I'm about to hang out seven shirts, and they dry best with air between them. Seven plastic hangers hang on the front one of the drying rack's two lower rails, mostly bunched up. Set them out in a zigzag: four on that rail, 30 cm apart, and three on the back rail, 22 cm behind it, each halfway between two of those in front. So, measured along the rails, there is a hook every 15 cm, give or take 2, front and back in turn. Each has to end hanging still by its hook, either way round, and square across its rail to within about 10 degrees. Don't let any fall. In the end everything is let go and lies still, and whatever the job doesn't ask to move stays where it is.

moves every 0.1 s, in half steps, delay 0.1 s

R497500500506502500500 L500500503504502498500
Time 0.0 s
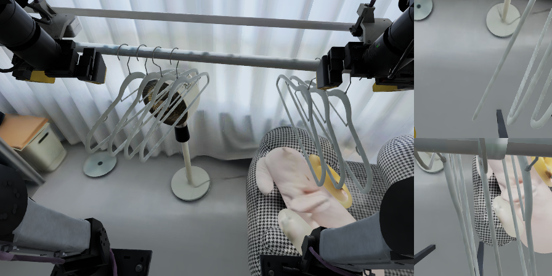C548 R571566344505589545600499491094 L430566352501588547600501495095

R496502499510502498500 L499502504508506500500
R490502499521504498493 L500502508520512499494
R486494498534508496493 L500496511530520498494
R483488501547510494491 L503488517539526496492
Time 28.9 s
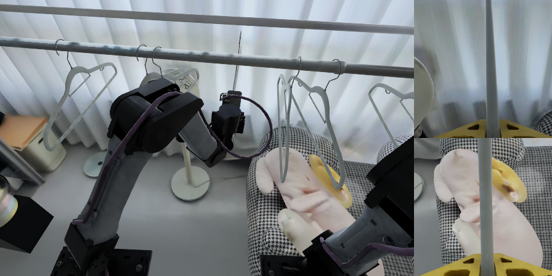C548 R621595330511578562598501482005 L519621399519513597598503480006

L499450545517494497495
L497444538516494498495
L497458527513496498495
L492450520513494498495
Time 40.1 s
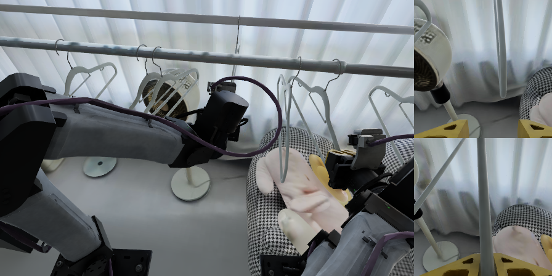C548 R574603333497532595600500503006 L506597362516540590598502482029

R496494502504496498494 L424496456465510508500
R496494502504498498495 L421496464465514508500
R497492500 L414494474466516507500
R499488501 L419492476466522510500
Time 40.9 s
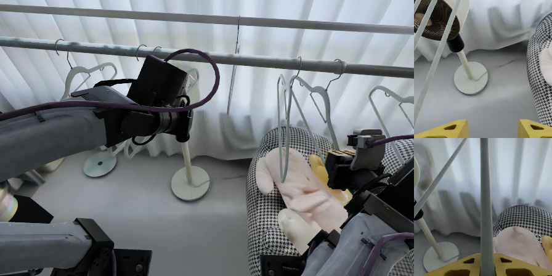C548 R574603333496531595600501504005 L479593354517567572597502475029

R504456501 L433480475475534506500
R508454500504500498496 L431486480478534506500
R508460500 L450488483486530503500
R523470496507514498496 L454492490494532500500
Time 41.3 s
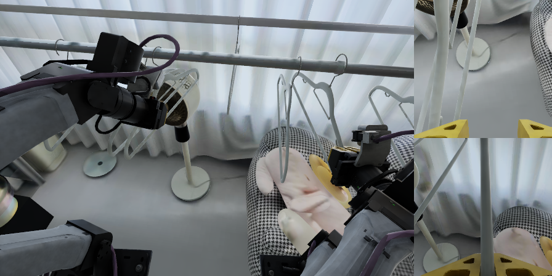C548 R575600333498531595600501502005 L464592352518577561595502469029

R539478493507526498496 L452492499501530499500
R548472493510532495496 L449490507506526497500
R556468493510536495496 L465488508508526497500
R545452496508526494496 L493484507510526495500
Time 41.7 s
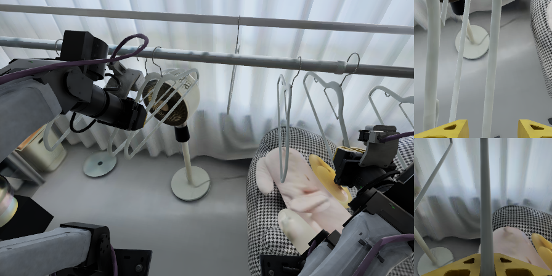C548 R579599331508531595600503491005 L453593352522581555593500463029

R534436496510518493496 L507484507510520495500
R522424494510510490496 L513484507510516495500
R517414491511506488496 L510484510508512497500
R512412487512504484496 L507484510508510497500
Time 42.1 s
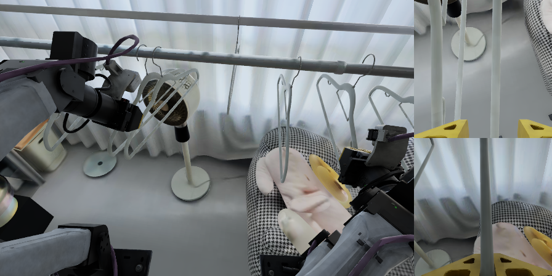C548 R581598330513533593599507484005 L453593351525580554591500458029

R508410486514500483496 L506484511508508497500
R501418479516496480496 L506484511508506497500
R495428476515492478496 L506484511508506497500
R489448468515490478496 L505484513508506497500
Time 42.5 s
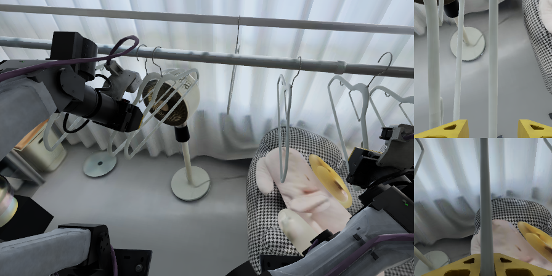C548 R584593326518533592597508478005 L453593351525580554590500457029

R479478461509486484496 L505484513508506497500
R473522461498486493496 L505484513508506497500
R468542467491482497496 L505482513510506495500
R467560483486480498496 L505482513510506495500
